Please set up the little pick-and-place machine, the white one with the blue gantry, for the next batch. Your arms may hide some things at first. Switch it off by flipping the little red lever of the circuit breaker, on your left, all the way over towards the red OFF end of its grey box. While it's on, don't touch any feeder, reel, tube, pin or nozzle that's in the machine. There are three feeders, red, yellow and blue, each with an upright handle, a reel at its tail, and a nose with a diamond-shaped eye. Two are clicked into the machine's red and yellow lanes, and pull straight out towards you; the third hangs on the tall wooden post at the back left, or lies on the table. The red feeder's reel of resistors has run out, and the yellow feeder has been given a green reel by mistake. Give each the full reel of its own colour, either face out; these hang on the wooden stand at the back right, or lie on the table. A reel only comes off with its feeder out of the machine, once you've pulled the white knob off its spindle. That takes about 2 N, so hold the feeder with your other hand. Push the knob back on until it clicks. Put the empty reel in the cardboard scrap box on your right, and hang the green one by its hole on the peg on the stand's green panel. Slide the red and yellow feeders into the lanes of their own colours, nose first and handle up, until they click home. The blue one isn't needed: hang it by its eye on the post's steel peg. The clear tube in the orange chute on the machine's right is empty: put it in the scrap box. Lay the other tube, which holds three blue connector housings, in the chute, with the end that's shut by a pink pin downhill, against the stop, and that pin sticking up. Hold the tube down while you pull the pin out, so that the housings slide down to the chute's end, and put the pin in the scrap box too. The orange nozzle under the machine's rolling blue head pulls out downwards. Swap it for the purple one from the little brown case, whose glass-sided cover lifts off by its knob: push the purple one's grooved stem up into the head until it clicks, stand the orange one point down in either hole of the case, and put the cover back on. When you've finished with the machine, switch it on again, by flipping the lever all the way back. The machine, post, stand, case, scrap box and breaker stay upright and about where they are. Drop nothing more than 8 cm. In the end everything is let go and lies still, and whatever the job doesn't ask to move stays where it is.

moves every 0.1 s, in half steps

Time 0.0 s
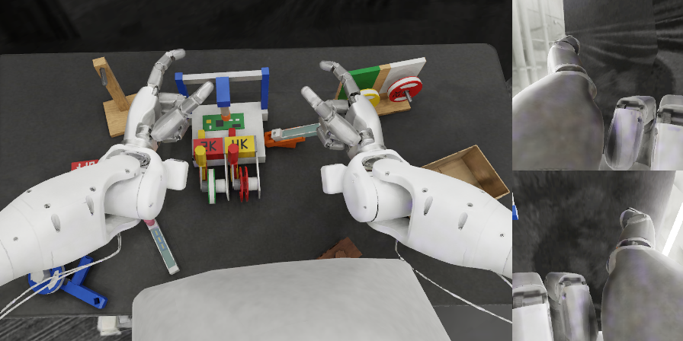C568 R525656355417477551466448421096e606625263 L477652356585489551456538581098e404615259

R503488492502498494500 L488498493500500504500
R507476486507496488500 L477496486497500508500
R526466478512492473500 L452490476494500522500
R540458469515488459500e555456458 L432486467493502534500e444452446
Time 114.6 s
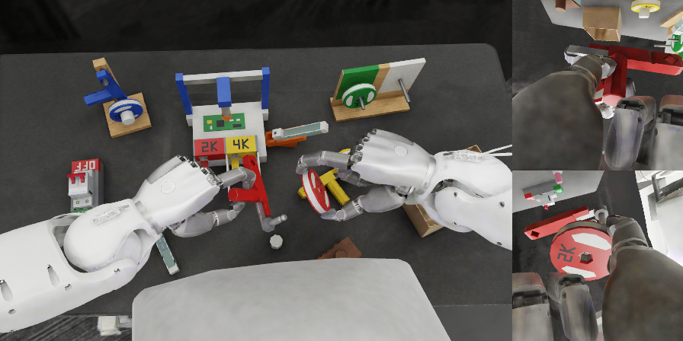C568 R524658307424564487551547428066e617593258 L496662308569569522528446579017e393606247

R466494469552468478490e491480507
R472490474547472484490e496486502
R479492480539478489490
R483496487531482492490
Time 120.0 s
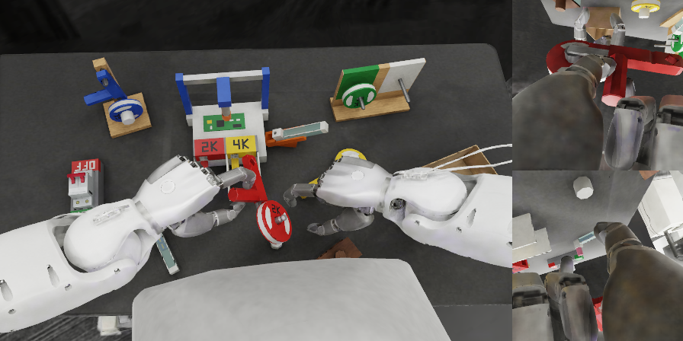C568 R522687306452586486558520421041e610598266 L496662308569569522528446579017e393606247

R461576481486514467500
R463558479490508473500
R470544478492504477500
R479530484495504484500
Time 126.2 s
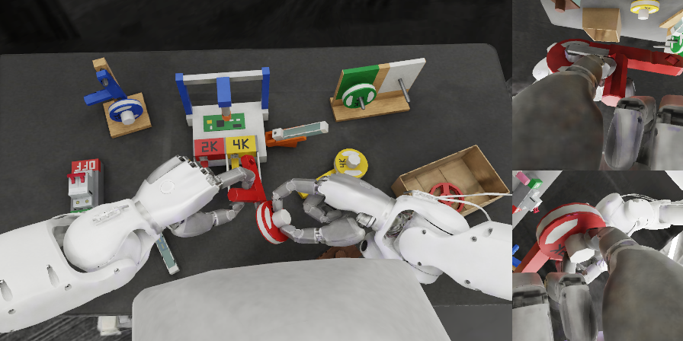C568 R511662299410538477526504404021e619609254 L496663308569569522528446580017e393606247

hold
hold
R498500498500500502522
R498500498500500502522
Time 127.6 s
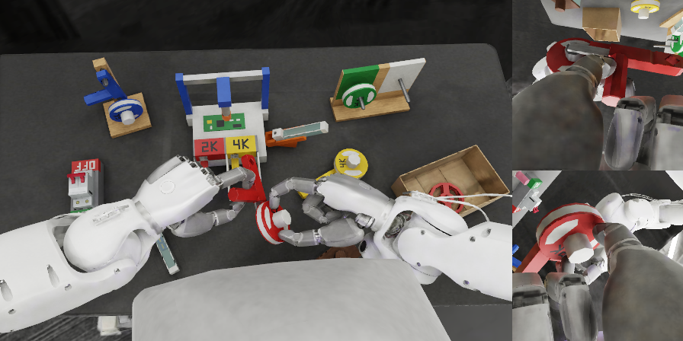C568 R511662298410537477526504404037e619609254 L496662308569569522528446580017e393606247

R522480504
R529474508
R531472508
R521482516502500496500 L490514503499502508490
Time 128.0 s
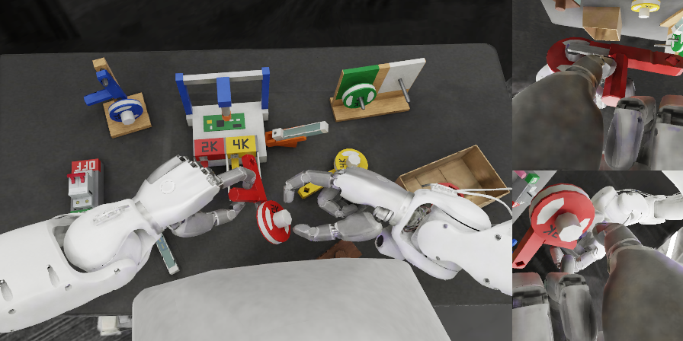C568 R516657300410538477527504404037e622606250 L496663308569569522529446579017e393606247

R508490523503498490500 L479526506499502518490
R496498548503498482500 L459546515493504536490
R487504571506498478500 L442566524490508549490
R475508596506498470500 L438574529488510555490
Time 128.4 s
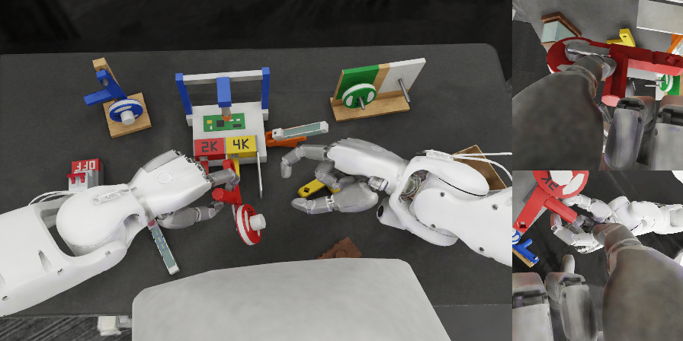C568 R515658312417551477528503404037e617603257 L486675312545588515546463580017e393604249

R467512616507500462500e438482578 L437580531485512559490
R462512626507504458494e424480578 L452566528486510549490
R460514625505506458494 L468550524487508537490
R462510628505510458500 L483536519492506525490
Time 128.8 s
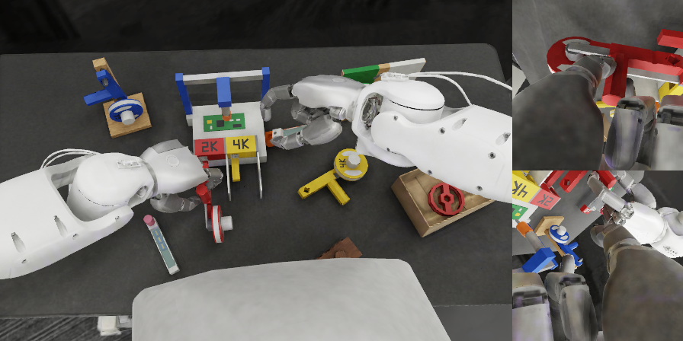C568 R507661340437576483525499403034e600598274 L476688318514599503560489579017e398603256

R462508626505514458500 L493522514495504516490
R465506612507514462500 L497512508497502508490
R471508596508514469500
R478510577506512474500
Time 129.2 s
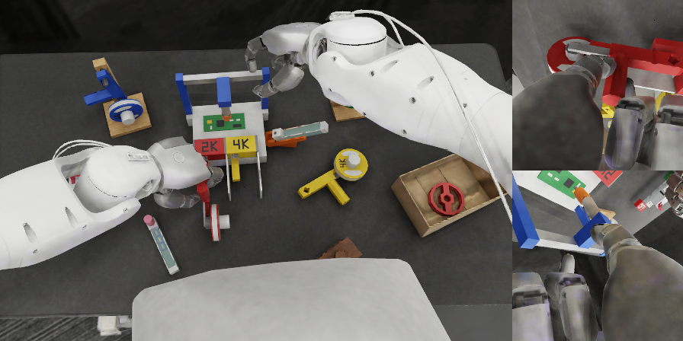C568 R501662364458590493513499401034e578596284 L476690319509600501562493578017e400603259

R481510561506510480500
R485512537503508486500
R491514519501504492500
R497508510
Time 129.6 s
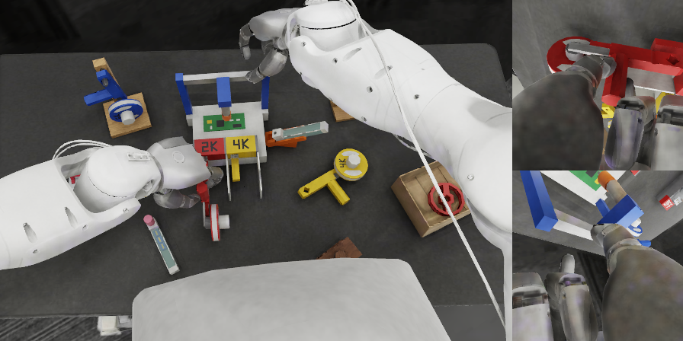C568 R498665371466594497508500400034e566599286 L476690319509600501562493578017e400603259

hold
hold
hold
R498512500 L498504506
R494524498 L497510512498502498490
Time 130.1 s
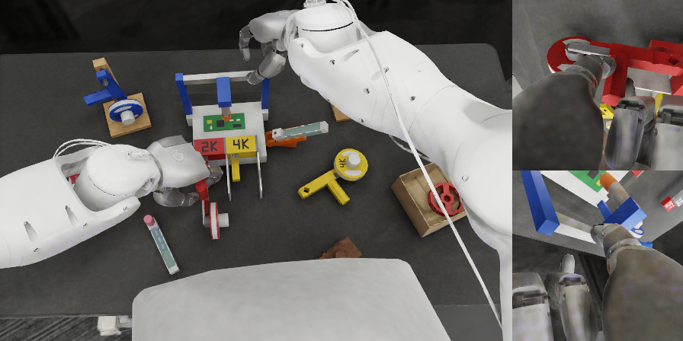C568 R498667371466594497508500400034e565600286 L475691320509600501562493578017e400603259

R490528497 L499508512
R490526499 L499504514
R490524499 L501502516
R492520499 L501502518
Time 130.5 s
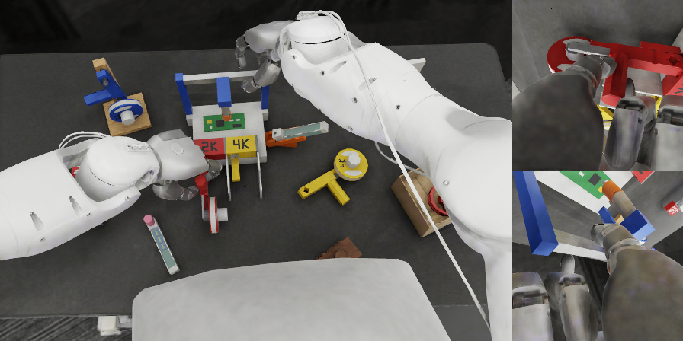C568 R496672371466594497508500400034e563603286 L475692324510600501562493578017e402604261

R494510500502500500467 L500500526
R498500500502500500467 L500498532
R500500500500502500492 L499500534
R500500500500500500492 L499500536
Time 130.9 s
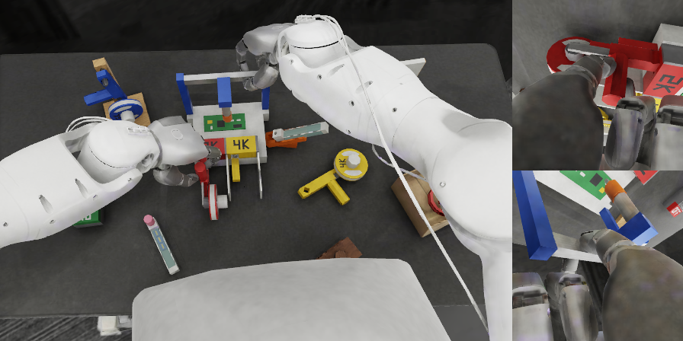C568 R496673371466594498508501400010e562604286 L474692331510600501562493578017e406605264

R500500500500500500492 L500500532
R498502500 L500500526
L500500522
L501500518
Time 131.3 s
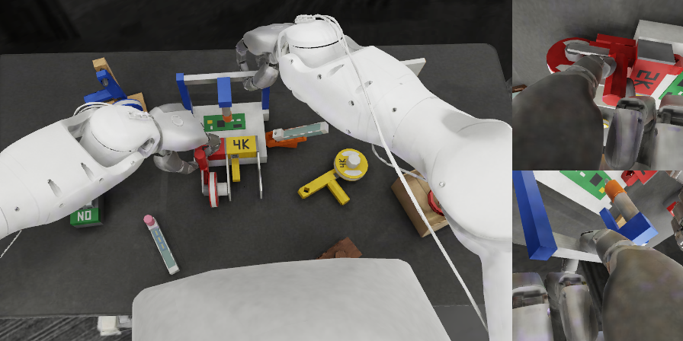C568 R496673371466594498508501400010e562604286 L474692337510600501562493578017e409606267

L501500514
L499500512
L500500506
Re504510498 L500500504
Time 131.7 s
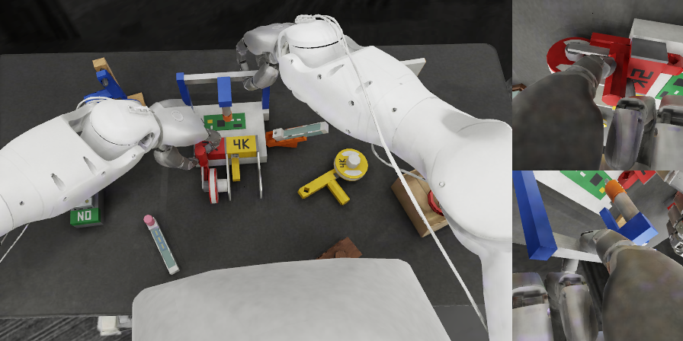C568 R496673371466594498508501400010e562604286 L474692338510599500563494578017e410606268

Re504510498
hold
hold
hold
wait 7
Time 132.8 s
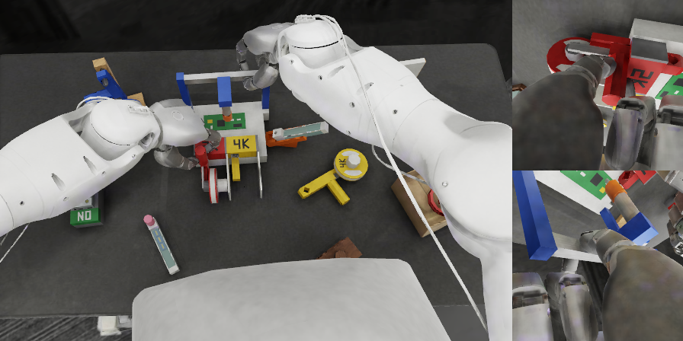C568 R496673371466594498508501400010e563605286 L474692338510599500563494578017e410606268

R500500498498500500522 L500500504500500500521
R500500498498500500522 L500500504500500500521
R498500498500498500515 L500500502500498500513
hold
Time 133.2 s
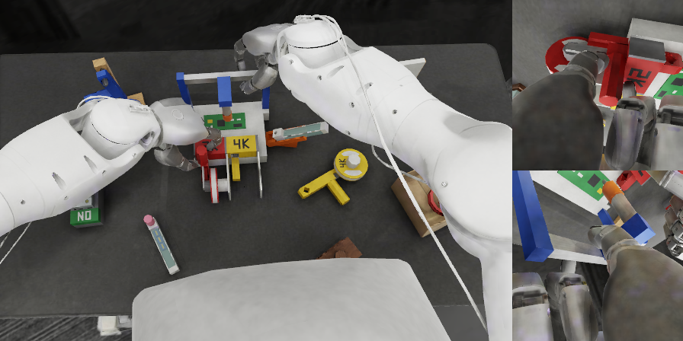C568 R496673371466594497508500400027e563605286 L474692339510599500562494578033e410606268

hold
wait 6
R506486500 L496484502
R512472501 L492470503
R514462501 L487458507
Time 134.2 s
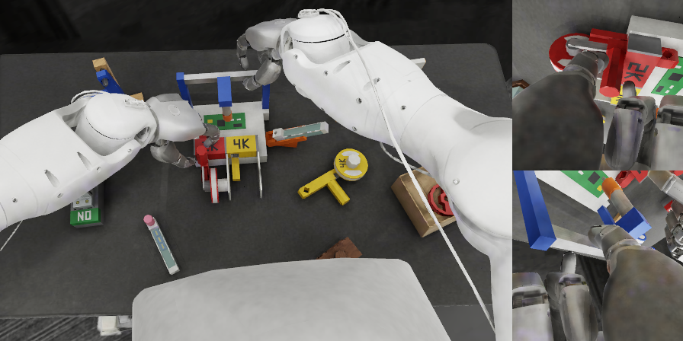C568 R497669371466594498509501400027e565603286 L473688339510599500562494578033e408604267

R514458501 L485450507
R517470491500496498500 L470450494503490492500
R518484479502492498500 L455454481503480486500
R528496450504478494500 L424448466504470480500
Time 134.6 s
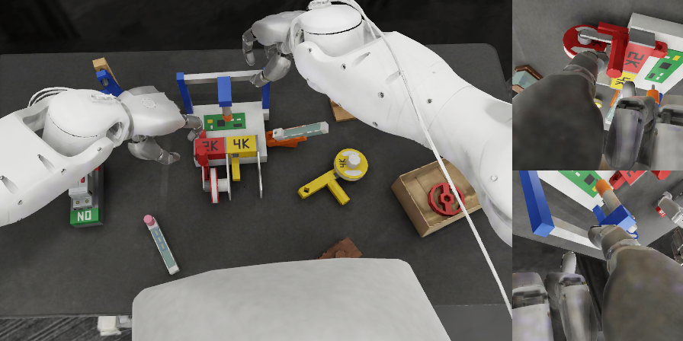C568 R501664367468595497515502401027e573597285 L465677336518598502553488584033e400600258

R538502427509466491500 L407440451504464474500
R547514405511456489500 L394440446504462476500
R553524388513444487500 L390438443506464476500
R557528384513438487500 L400442446507470483500
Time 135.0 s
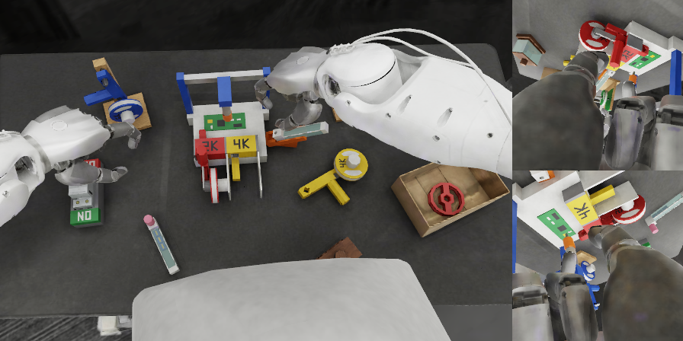C568 R511668344479598495552507415027e589590279 L444664324534593513527478594033e386594233

R559528382511438487500 L413450451505476486500
R559528380511438487505 L431460463503484490500
R557528382511438489505 L444468470502490496500
R559530382509444489500 L463478479
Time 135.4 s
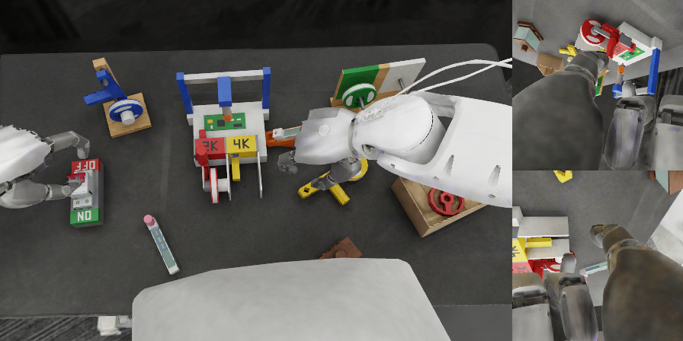C568 R524675318491600497586506449031e601585271 L430656317537591518515474596033e383590217

R557528384509448489500 L477486486
R550522397507456492500 L488492493
R545520409504464494500
R536518426502474494500e516480479
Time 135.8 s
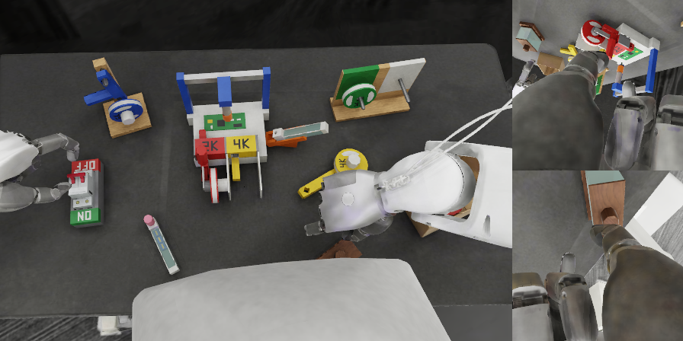C568 R535680296498600500598502479031e609583264 L428655315537591519515474596033e383589214

R526516444502482496500e505480486
R517514463502490498500
R510512479
R505506490
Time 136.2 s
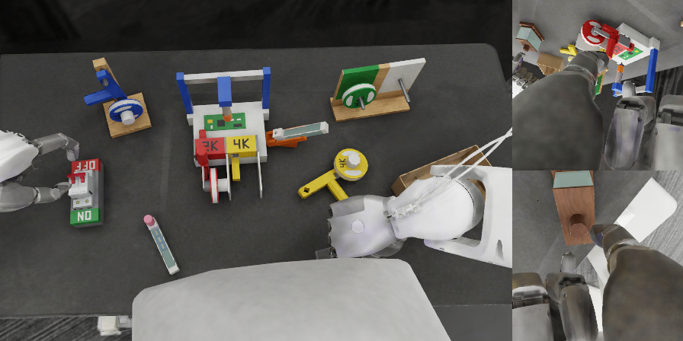C568 R538683289500600500599500485031e611581262 L428654315537591519515474596033e383589214

hold
hold
hold
R498512500
R498526502
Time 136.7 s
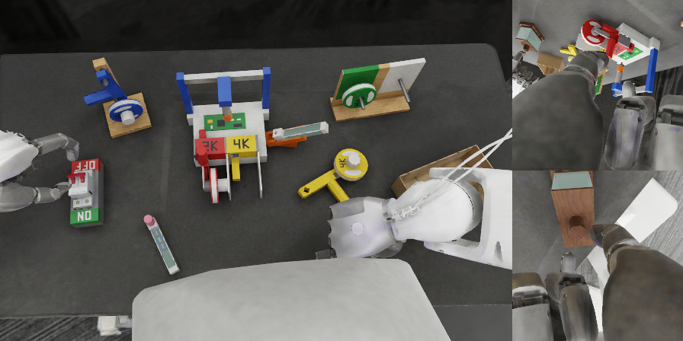C568 R538685289500600500599501485031e610582262 L428654315537591519515474596033e383589214

R500530500
R500530500
R500526500
R500522500e483502517
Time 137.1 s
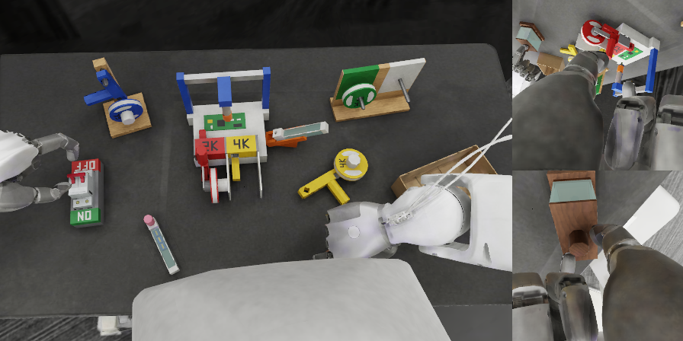C568 R538691289499600501599501485031e609585265 L428654315537591519515474596033e383589214

R500512500500502500475e487498511
R498502500498502498475
R500500500498500498493
R500502498500498500493
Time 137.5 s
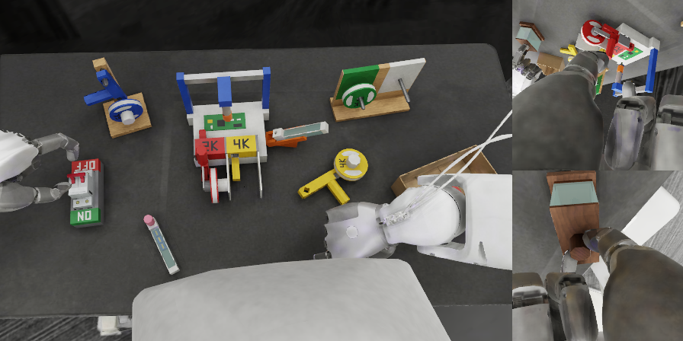C568 R538692289500600500599500484017e607584267 L428654315537591519515474596033e383589214

R500502498500500500493
hold
hold
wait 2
R500492500
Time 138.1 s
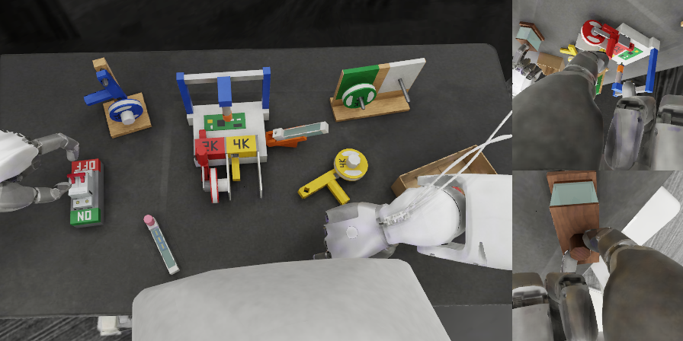C568 R538692289500600500599500484017e607584266 L428654315537591519515474596033e383589214

R500482500
R500472502
R500468502
R500456502
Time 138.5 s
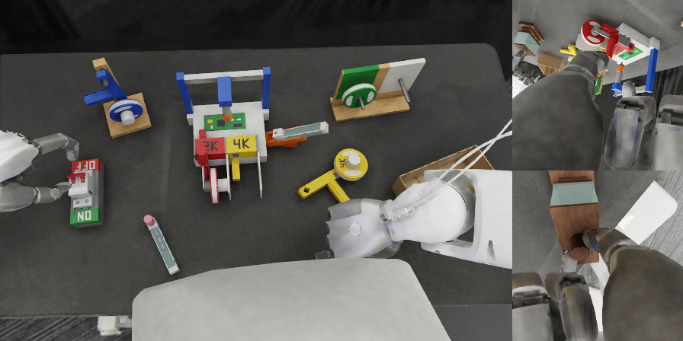C568 R538686289501600500599499484017e608581264 L428654315537591519515474596033e383589214

R498446500
R498454502
R498468502e495468490
R482482499e479474508
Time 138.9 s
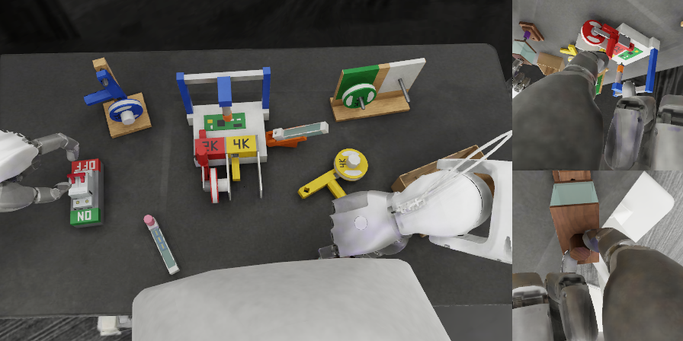C568 R538678289500600500599499484017e608575261 L428654315537591519515474596033e383589214

R466492499
R442506496
R422518492
R406526491
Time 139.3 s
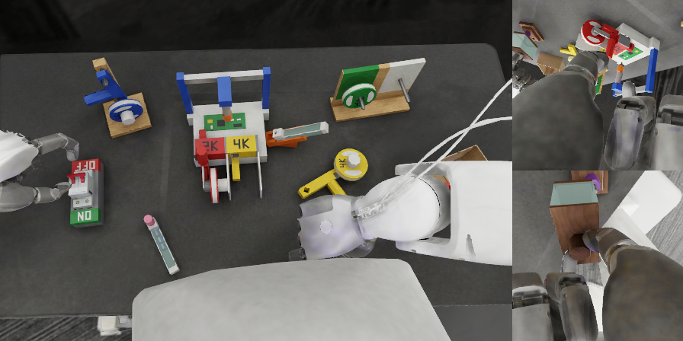C568 R524680288500600500599500484017e600576269 L428654315537591519515474596033e383589214

R396530492
R408524493
R420518494
R440518497
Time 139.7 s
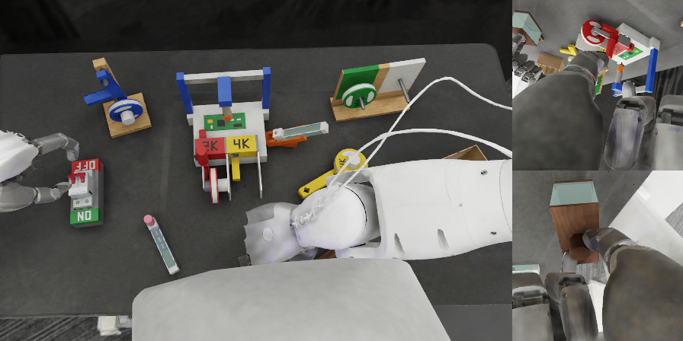C568 R505685286500600500599500484017e586581279 L428654315537591519515474596033e383589214

R456516499
R476522500
R492532499
R496530500
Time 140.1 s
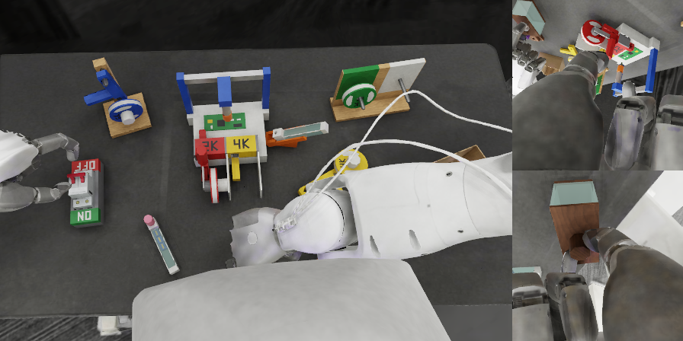C568 R501691286501600500599499484017e580586282 L428654315537591519515474596033e383589214

R496524500
R498516500
R498512500
R498506502502500502520
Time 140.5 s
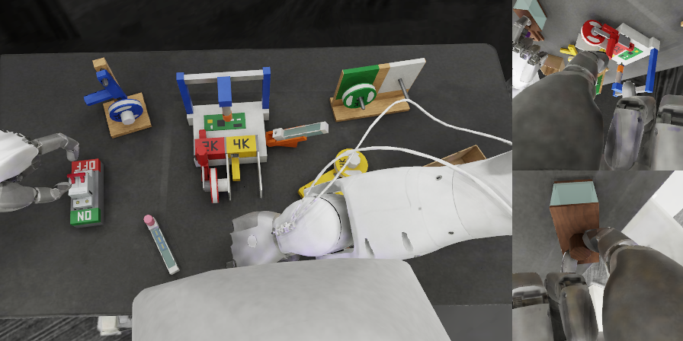C568 R501695286501600500599499484019e579588283 L428654315537591519515474596033e383589214

R498500500500498502520
R498498500500500502511
hold
hold
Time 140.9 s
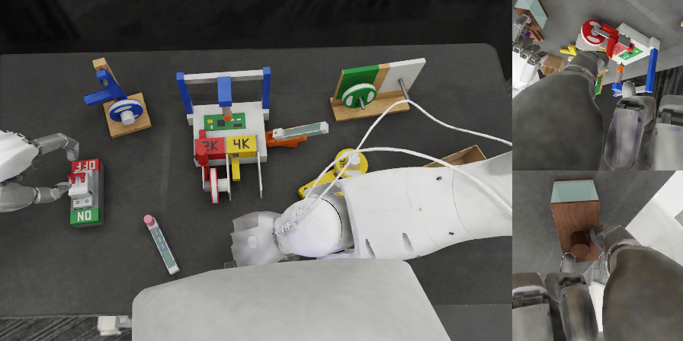C568 R501695286500600500599500484031e579588282 L428654315537591519515474596033e383589214

hold
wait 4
R500486500
R500472500
R500466502
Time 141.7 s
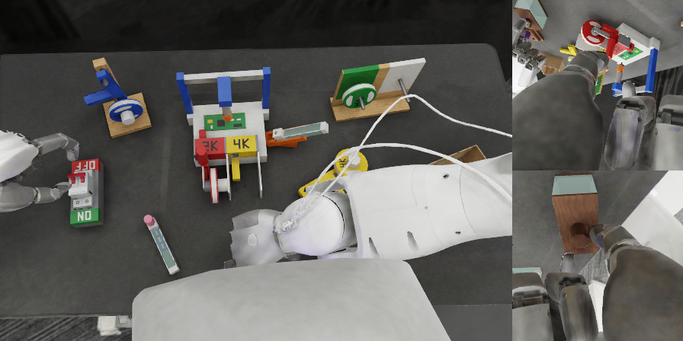C568 R501691286499600500599501484031e581586282 L428654315537591519515474596033e383589214

R500464500
R501474510498508504500
R500486520495516510500
R498492550491528517500
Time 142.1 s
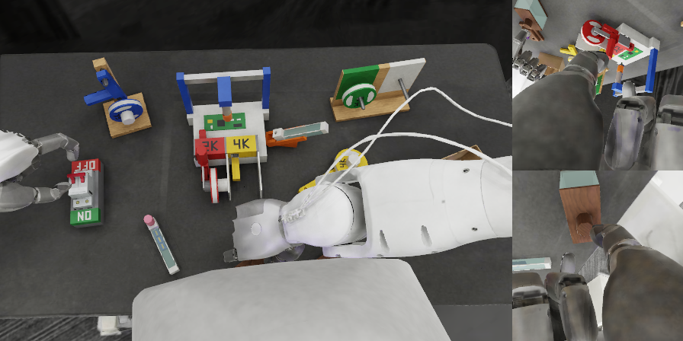C568 R501686290494600498597506475031e585586280 L428654315537591519515474596033e383589214

R496492574486538525500
R497494592484548531500
R496498604479558535500
R496498604477560534500
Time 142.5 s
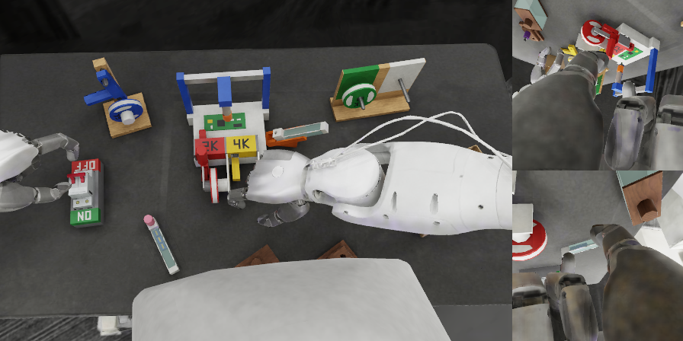C568 R499684311467594492576521438031e592596279 L428654315537591519515474596033e383589214

R496498600479560535500
R499498598479560535500
R499498598477560536500
R497498596477558536500
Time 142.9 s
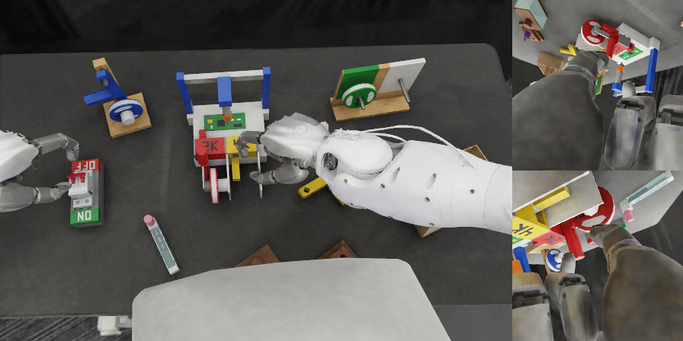C568 R499683333440580498533523408031e593608278 L428654315537591519515474596033e383589214

R495498594477556534500
R492500584480548531500
R488502573482542527500
R486502557486534521500
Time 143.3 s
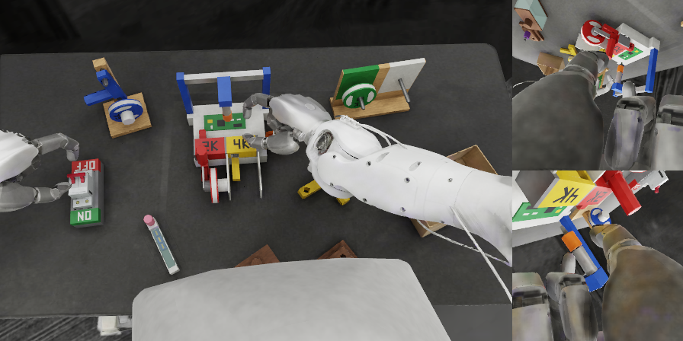C568 R497683351426566512494512401031e588618278 L428654315537591519515474596033e383589214

R485504541489526517500
R486506525491518511500
R487506511495512508500
R492502505498506504500
